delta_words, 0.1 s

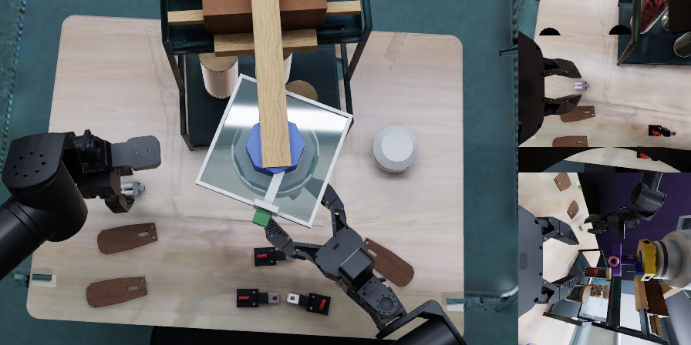R 37 1086 182, -66 21 72, 74 0 68, 79. L -245 1160 209, 9 100 1, 9 1 -100, 44. Camera 1206, 0 98 20, 100 0 0

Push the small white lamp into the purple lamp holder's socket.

R right 0 tipaway 0 open 1 L down 13 away 2 tipaway 0 close 1
